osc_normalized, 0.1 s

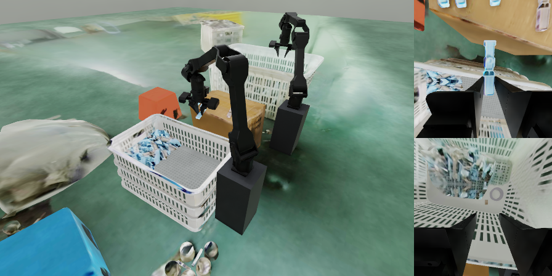R 246 -680 448, 4 -18 -98, -98 -19 -1, 40. L 331 147 342, 6 -15 -99, -97 -24 -2, 15. Camera -222 835 841, 48 -65 -59, -81 -59 0

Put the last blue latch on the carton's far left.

[0.000, 0.000, 0.000, 0.000, 0.000, 0.000, 0.07, 0.065, -0.176, 0.015, -0.012, -0.016, 0.024, 1.00]
